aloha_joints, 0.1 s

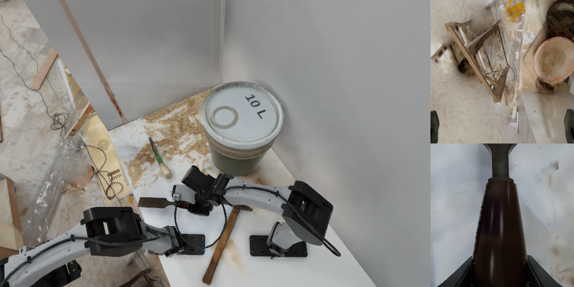R joints 63 85 50 -31 -10 -21, 124 129 73, 3 45 -89, 100 -7 0, 37. L joints 115 103 91 -78 7 84, -121 488 141, 11 5 -99, 52 -86 2, 98. Camera -156 42 982, 51 1 -86, 2 -100 0
[2.009, 1.794, 1.589, -1.367, 0.125, 1.464, 1.00, 1.103, 1.479, 0.879, -0.543, -0.173, -0.359, 0.38]

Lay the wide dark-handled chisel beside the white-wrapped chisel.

[2.009, 1.794, 1.589, -1.367, 0.125, 1.464, 1.00, 1.102, 1.493, 0.888, -0.545, -0.170, -0.350, 0.00]
